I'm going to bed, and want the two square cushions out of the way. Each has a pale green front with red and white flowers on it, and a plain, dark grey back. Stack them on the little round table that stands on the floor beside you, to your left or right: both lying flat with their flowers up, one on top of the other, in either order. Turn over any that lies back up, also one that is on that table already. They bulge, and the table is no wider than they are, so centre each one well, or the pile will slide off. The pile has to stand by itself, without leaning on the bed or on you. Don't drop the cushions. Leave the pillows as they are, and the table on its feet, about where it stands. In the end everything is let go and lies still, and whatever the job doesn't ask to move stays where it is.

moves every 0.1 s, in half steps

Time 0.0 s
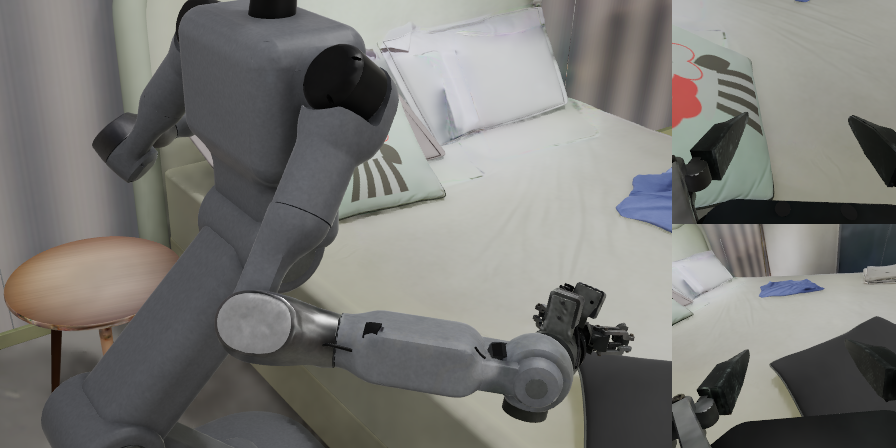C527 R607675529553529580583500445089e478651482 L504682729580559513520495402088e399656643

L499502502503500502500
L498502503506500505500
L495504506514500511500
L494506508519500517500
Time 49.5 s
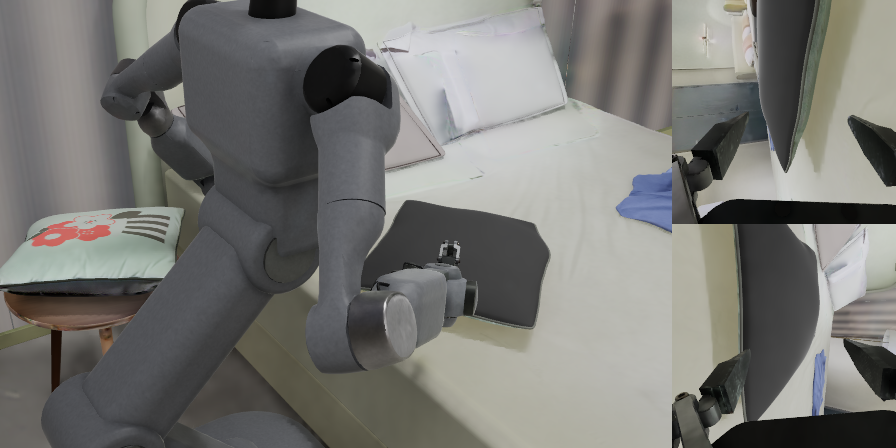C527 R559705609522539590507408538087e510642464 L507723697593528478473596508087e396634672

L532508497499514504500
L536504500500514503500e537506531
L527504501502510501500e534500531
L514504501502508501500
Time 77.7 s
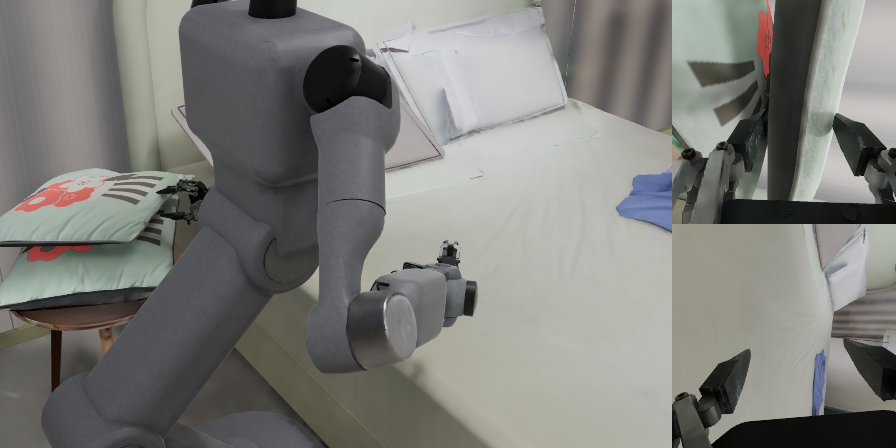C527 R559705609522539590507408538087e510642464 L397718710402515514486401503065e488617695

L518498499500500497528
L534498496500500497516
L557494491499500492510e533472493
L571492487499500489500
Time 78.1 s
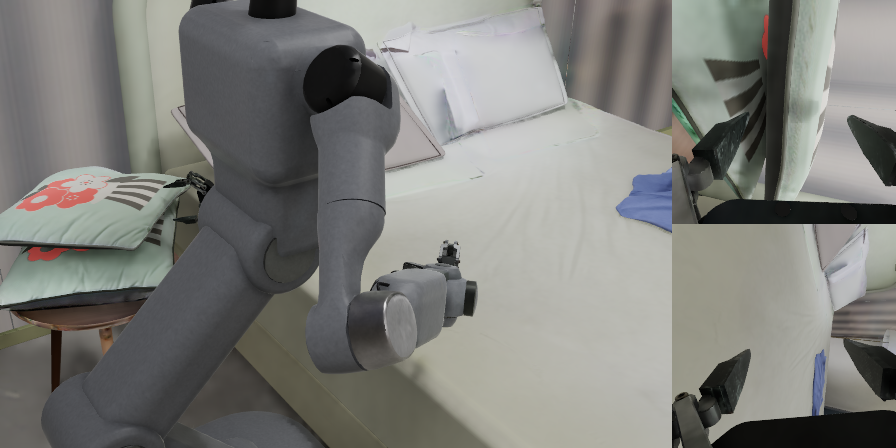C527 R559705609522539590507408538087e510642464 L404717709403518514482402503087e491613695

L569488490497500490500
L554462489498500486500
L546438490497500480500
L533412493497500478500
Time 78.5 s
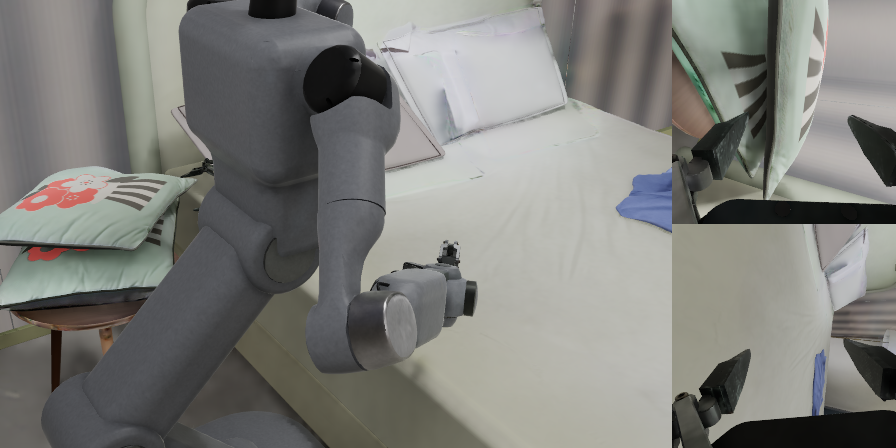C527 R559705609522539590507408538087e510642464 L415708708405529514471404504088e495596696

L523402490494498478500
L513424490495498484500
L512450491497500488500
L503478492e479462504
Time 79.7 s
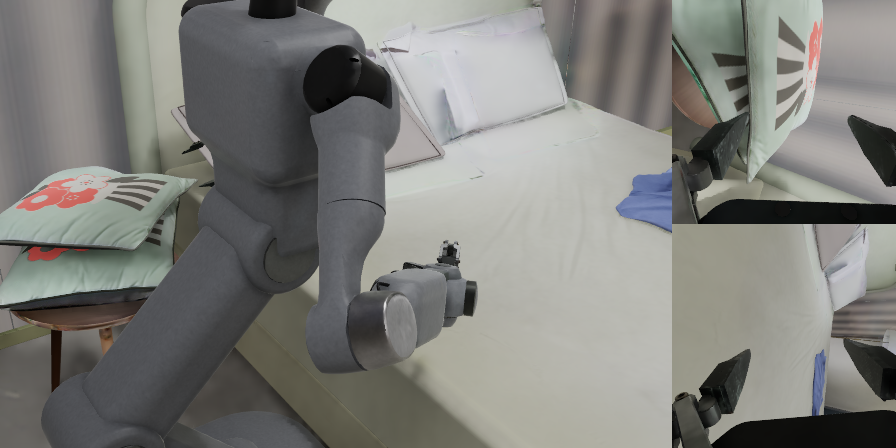C527 R559705609522539590507408538087e510642464 L418694707409539513461408507088e489573698

hold
hold
hold
hold
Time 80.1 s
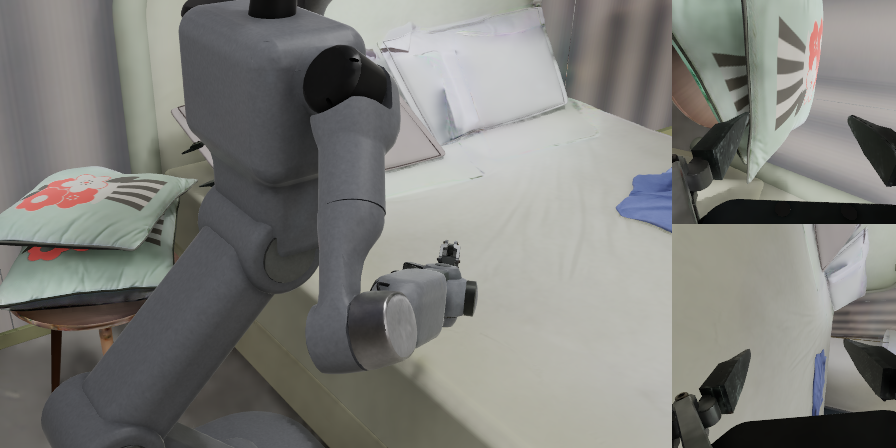C527 R559705609522539590507408538087e510642464 L418694707409540513461408507088e489573698

hold
hold
hold
hold
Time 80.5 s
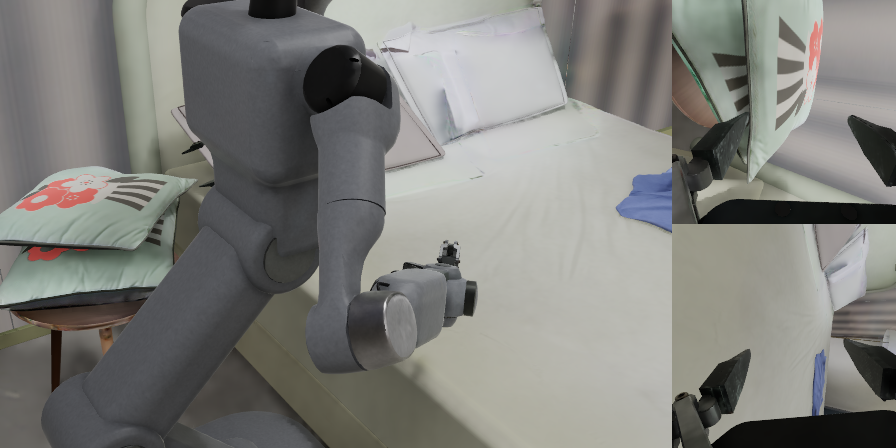C527 R559705609522539590507408538087e510642464 L418694707409540513461408507088e489573698

done
